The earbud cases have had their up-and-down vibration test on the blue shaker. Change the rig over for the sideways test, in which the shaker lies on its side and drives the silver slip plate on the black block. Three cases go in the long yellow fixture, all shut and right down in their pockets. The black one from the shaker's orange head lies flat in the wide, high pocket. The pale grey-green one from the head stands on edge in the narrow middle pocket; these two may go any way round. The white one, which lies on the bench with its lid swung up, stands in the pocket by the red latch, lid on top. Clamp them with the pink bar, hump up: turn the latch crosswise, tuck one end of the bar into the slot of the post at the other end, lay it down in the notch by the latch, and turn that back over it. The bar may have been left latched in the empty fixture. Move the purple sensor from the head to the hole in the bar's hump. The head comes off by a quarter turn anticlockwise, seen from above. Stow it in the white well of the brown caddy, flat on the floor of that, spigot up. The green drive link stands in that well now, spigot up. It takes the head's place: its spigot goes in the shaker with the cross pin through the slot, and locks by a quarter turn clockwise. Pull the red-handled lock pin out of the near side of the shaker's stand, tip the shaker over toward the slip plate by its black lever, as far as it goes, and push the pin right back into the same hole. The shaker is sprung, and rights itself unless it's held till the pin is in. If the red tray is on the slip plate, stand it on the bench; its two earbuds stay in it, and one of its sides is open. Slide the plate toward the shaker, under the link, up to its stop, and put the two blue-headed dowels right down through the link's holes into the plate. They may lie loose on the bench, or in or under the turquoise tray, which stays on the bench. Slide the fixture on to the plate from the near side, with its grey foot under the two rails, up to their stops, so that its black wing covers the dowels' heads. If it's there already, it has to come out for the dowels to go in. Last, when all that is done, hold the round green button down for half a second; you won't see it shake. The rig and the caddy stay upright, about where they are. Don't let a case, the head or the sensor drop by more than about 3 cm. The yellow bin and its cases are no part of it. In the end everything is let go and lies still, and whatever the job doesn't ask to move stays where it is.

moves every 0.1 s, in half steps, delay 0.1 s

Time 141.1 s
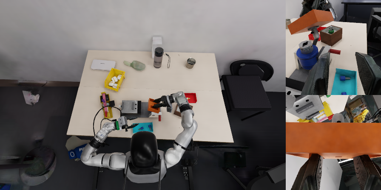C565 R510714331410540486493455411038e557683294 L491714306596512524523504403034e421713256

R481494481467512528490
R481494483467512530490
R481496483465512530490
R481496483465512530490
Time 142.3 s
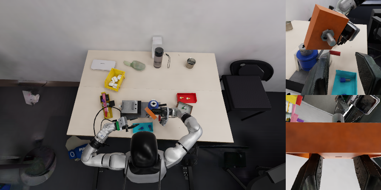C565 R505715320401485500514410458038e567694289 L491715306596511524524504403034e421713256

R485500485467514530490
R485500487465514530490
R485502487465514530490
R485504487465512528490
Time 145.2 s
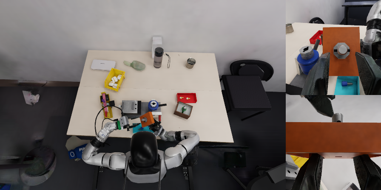C565 R501720312431451552564424514038e569715282 L494713307596510524524506403034e422714259

L518512503494498502500
L518510503
L516508503
L516508503
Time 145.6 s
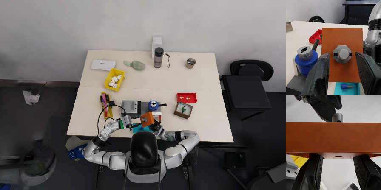C565 R501720312431451553564424514038e569715282 L497714308596511525525504403034e423715262

L516508503
L510508502
L504508500
L502506500500500502473
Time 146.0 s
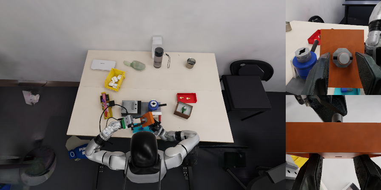C565 R501720312431451553564424514038e569715282 L499715308596511525524503403034e424716263

L502504500500500502473
L500504500500500502486
L500502500498500502492
L500502500500500502492
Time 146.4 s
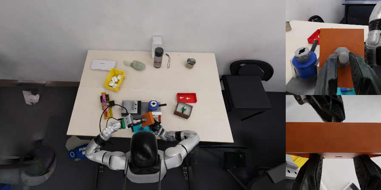C565 R501720313431451553564424513038e569715282 L499715308596511525524504403016e424716263

L500502500500500502492
hold
hold
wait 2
R500500500500500500514
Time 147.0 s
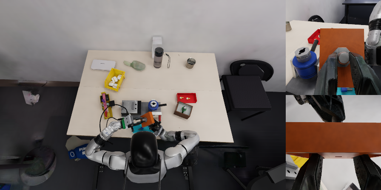C565 R501720313431451553564424513038e569715282 L499715308596512525524504403016e424716264

R500500500500500500513
R500498500500500502510
L502492500
L502494500
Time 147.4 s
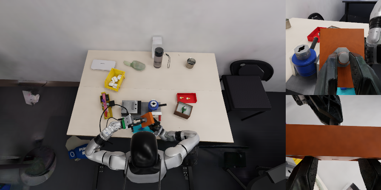C565 R501720312430451552564424514049e569715282 L499716308596513525525503403016e424716264

L500494500
R523516487 L500496500
R543532472
R537532472
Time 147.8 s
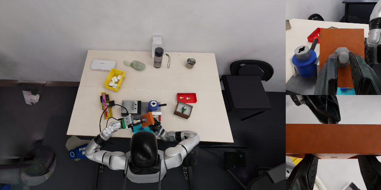C565 R505722311432449553566426513049e570714280 L499716308596513525524503403016e424716264

R542526492482498497500
R551524512466498500500e527478469
R565526527454500502500e532470465
R563522533452500504500
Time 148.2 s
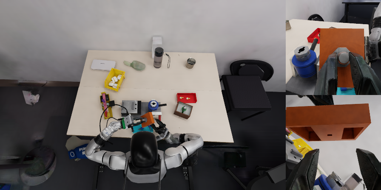C565 R513726311431458559565428525049e574711276 L499715308596512524524504403016e424716263

R566518537452498504500
R574524535450500506500
R579528532454500506500 L530506497496504508490
R579526528458502506500 L558514493491510518490
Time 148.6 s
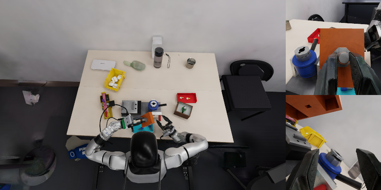C565 R525729317431473567566439544049e577706273 L500715309596512525524505403016e425716267

R575524524464502504500 L571524487487512523490
R579520520472504505500 L569536485483510527490
R587518518478504507500 L566536491487508527490
R593516516482504507500 L566534495489510530490
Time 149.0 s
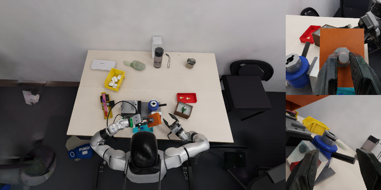C565 R537732320432482571569451554049e577705272 L514716307595525517516505401016e431715278

R568512511488502503500 L540532500489506524490
R570500503494502502500 L540530504491504524490
R578492498500502502500 L552524506493502526490
R596476506506504506500e509548428 L568520507495504528490
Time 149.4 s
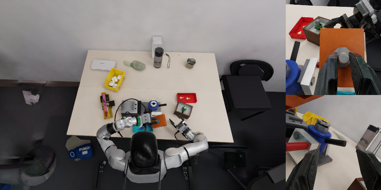C565 R546736319430489571568459561049e577709270 L523718307592537511511503401016e441712288

R587458520516506507500e502534454 L540524506495502524490
R598452509518508503500 L538526510495498524490
R598454497518508503500 L550524510497498526490
R592448492520506501500 L568520507495500528490
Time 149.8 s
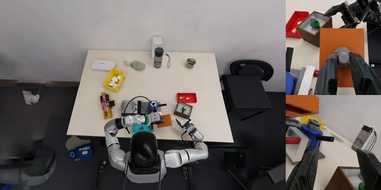C565 R558730319430480569569456557049e578715261 L533721308587549509508503400016e453708296

R568464495514506503500 L542520508495498522490
R561458485510504498500 L531532515497494524490
R557450475508502494500 L535542512499498526490
R562444463506502494500 L550548510499502528490
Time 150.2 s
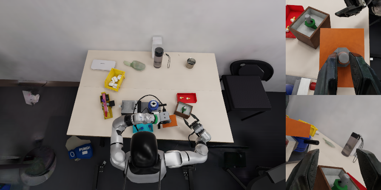C565 R569724317431475568570453554049e578716257 L542725308579560507508501400016e465704298

R545454476506502494500 L529536513499500522490
R528454467498504492500 L521544521501498520490
R518452455489506487500 L523554515501504522490
R509448446487506487500 L527560513503506524490
